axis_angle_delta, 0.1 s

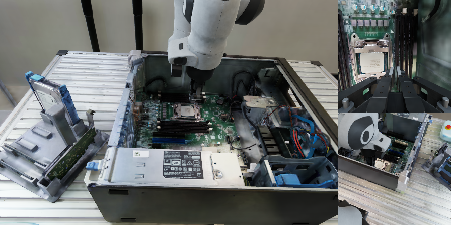R 262 97 59, -20 -8 -98, -93 -31 21, 5. Camera 753 162 459, -69 -19 -70, -32 95 5

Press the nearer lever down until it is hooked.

position: 4.2 -0.3 1.6; rotation: 0.37 -0.93 0.00 9.8; gripper: 4.6
